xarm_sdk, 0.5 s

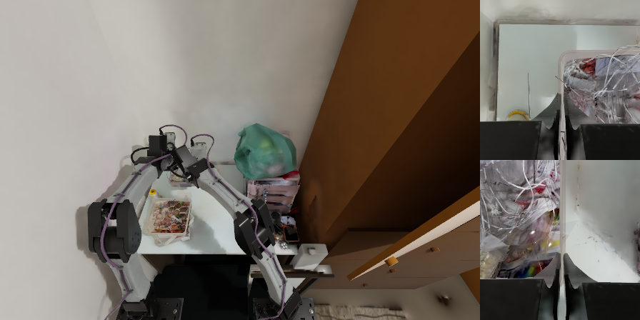R 447 87 184, 74 -1 -67, 2 -100 3, 3. L 519 226 180, 78 2 -63, 2 -100 0, 3. Camera -99 -61 866, 69 -1 -73, 0 -100 2
right.set_servo_cartesian([447.2, 87.3, 184.4, 177.4, -47.9, 3.0])
right.set_gripper_position(28)
left.set_servo_cartesian([518.6, 225.6, 180.2, 179.9, -51.3, 1.3])
left.set_gripper_position(28)

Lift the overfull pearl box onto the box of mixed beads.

right.set_servo_cartesian([441.5, 84.8, 204.4, 179.3, -50.3, 2.3])
right.set_gripper_position(0)
left.set_servo_cartesian([509.7, 224.2, 204.7, 179.7, -53.2, 2.3])
left.set_gripper_position(0)
